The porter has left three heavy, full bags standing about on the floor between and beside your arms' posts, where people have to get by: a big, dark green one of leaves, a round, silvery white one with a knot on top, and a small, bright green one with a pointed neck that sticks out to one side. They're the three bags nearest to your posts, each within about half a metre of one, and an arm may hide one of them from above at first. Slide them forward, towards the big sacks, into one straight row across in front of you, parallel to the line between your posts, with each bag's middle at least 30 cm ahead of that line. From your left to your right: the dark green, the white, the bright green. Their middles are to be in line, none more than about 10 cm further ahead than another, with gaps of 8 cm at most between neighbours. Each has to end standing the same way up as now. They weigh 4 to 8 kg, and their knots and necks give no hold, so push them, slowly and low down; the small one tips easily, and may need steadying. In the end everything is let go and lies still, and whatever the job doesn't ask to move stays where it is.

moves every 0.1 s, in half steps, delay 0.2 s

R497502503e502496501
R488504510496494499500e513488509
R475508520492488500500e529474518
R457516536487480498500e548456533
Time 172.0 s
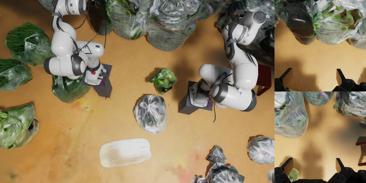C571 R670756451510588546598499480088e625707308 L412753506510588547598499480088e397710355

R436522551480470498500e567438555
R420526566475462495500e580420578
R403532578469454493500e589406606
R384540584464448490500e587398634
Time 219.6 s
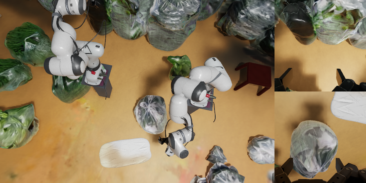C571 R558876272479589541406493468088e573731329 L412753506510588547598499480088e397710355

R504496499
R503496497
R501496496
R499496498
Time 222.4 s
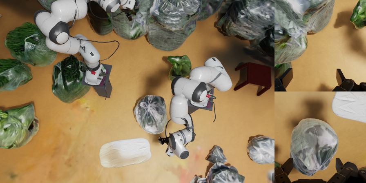C571 R559875273478588543406493466088e574731328 L493772493521595524524519405088e387684405

L655576392508572520500e612484572
L645582372510572520500e623492552
L639590346512582519500e633502532
L645610290517596520500e650510512
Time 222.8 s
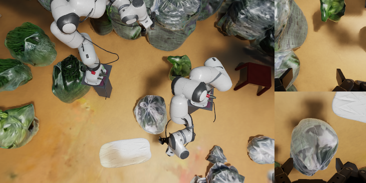C571 R559876273478588543406493466088e574731328 L521785469519596518480522405088e403681418

L607588337513572515500e618512503
L597602313514576517500e629520483
L582610291516584518500e631530462
L568628245520596517500e637540435
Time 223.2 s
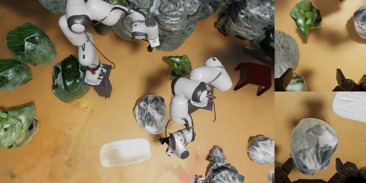C571 R559875273478588543406493466088e574730328 L538799438517597516442524422088e420682418

L548600303516574512500e604534443
L530614284519578513500e603544418
L509626271521586513500e596554397
L485640247522596512500e587566375
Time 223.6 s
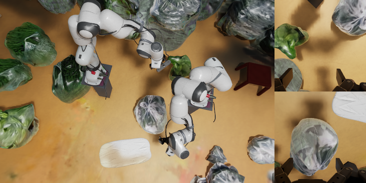C571 R559875273478588543406493466088e574730328 L543815402516597516414522453088e435687410

L486608318517572509500e562554402
L467614318517572509500e550560390
L450616323519578507500e533566383
L424628306521588506500e518576369
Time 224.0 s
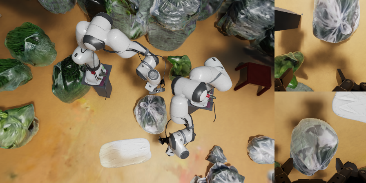C571 R559875273478588543406493466088e574730328 L537834365517597517402518493088e445694394

L393640296521590506500e502584357
L377642305523588506500e487590355
L373638332520584504500e473590364
L379626359520580502500e462588378
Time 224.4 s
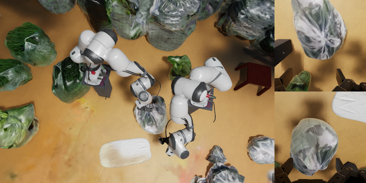C571 R559875273478588543406493466088e574730328 L519852333520597517408512536088e445704376

L388616386518574503500e454582393
L397602410517568501500e451576408
L411588427515560500500e452568425
L424574444512552498500e454558439
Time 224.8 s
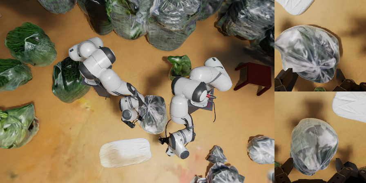C571 R559875273478588543406493466088e574730328 L496871312523596518427505568088e439715359

L441560459510544499500e463548453
L463546474508534498500e470538465
L485530486506524498500e483526478
L505514494504516499500e493514490
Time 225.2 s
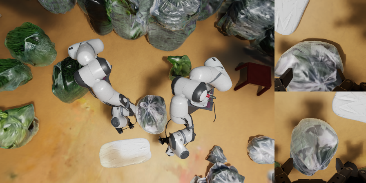C571 R559875273478588543406493466088e574730328 L481881304526595517443501582088e432723350

L517504501502510499500
L520500504501508498500
L518498505499506498500
L514500506
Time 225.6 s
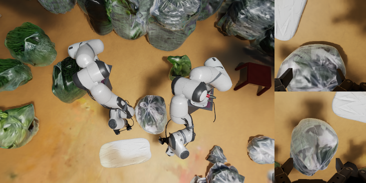C571 R559875273478588542406493466088e574730328 L480883302527595517447500585088e430725348

L512500507
L509500508
L504500507
L499500504
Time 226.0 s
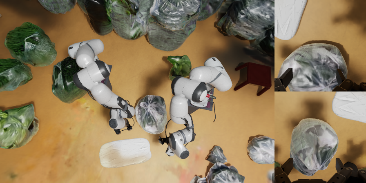C571 R559875273478588542406493466088e574730328 L482883302528595516449500586088e430725348

L497498503
L497498503
L497498503
L499498502
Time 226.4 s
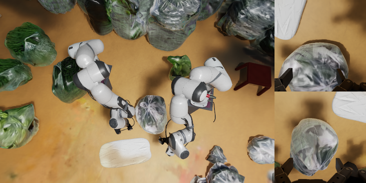C571 R559875273478588542406493466088e574730328 L482884303528595516450500586088e430726348

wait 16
R513528502500496500500 L518518490
R527554506500490500500 L536534481
R534574508500486500500 L550548472
R538592507498482501500 L561568467502502501500
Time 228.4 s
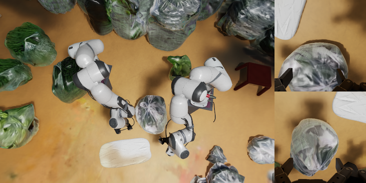C571 R560877274479588542406494465088e573732328 L482883303528595516449501586088e431727348

R537602503499480502500 L564582464e560594484
R534602502497482503500 L560590463e560602486
R527604500497482503500 L558596463502504501500
R521606500497482505500 L556598466
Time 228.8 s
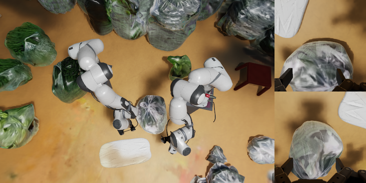C571 R566889276476589540410495456088e573737325 L490889300528595516449501586088e436733347

R513604496497482505500 L553598469
R506608494497484505500 L546600471
R501610491497488505500 L542604474
R499610490497490505500 L537602478
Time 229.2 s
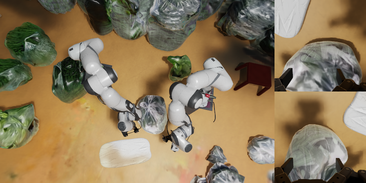C571 R569902279473589537415496448088e572746322 L497900297528595515450501586088e442745346

R495612491497494505500 L533608484
R491616490497496505500 L528610489
R489614491 L524610495
R485618492 L523610499
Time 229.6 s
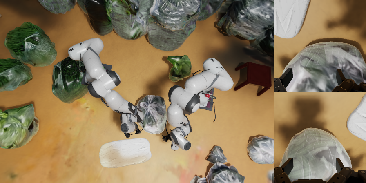C571 R570915281471589536417496444088e572756319 L502911296529594515450501587088e445757346

R484618495 L523608501
R482612495 L521604502
R486592494 L516584499
R484578496 L519574500
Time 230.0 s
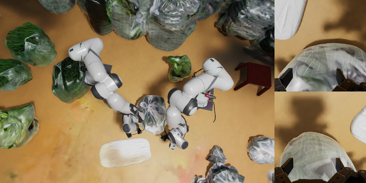C571 R568929283471589536417496444088e573767318 L505923298529594516451501587088e447768347

R485566498e523556485 L519564500
R484558501e524546482 L520556502
R484552501 L516552504
R487546500 L512548505
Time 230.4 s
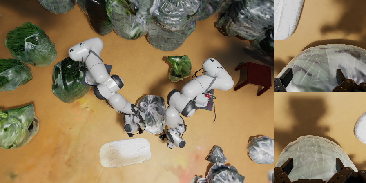C571 R566937285471589535417495445088e574774318 L508930299530594515451501587088e448777349

R493540498 L507546504
R496538499 L503544503
R496538499 L503542503
R496538499e523530480 L501540504
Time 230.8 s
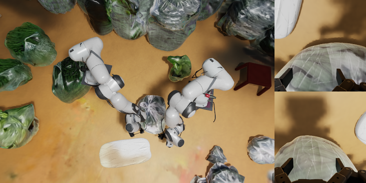C571 R564940287470589535417494444088e575777317 L511933299530594515451502587088e449781350

R496536499e525528480 L501538504
R499530496 L499534504
R502524493 L497530503
R501522496 L494526502
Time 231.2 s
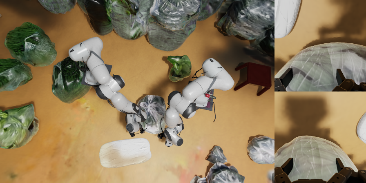C571 R563943288471589534417494444088e576778317 L512935300530594515451502587088e450784351

R503522495 L492524502
R501520498 L490524503
R502516499 L494520500
R500510500 L497514497
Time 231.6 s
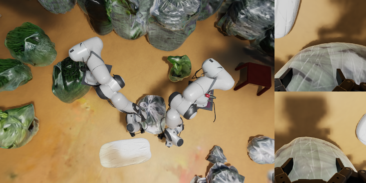C571 R563944287470589534418493444088e577779315 L512937300529594516451500587088e450786352

L503506495
R499496498 L503500495
R499494498 L503496497
R499494498 L501496498
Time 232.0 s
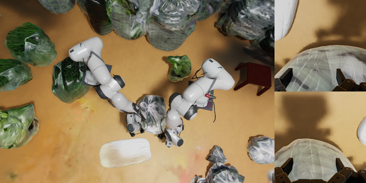C571 R563946287469589534418493444088e578782315 L511939300528595516451500587088e450788353

R499494498 L498496501
R499494498 L499498502
R499494498 L497498503
R499494498 L497498503
